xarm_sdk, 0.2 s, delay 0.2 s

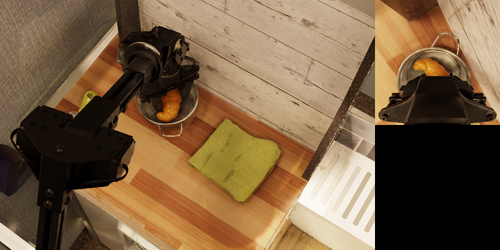R 386 87 26, 2 0 -100, 87 -50 2, 32. Camera 39 -180 863, 35 23 -91, 56 -83 0
arm.set_servo_cartesian([386.1, 87.3, 25.5, 179.0, -0.8, 60.3])
arm.set_gripper_position(558)

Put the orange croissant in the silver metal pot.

arm.set_servo_cartesian([384.6, 86.1, 20.1, 179.5, -1.1, 59.9])
arm.set_gripper_position(817)
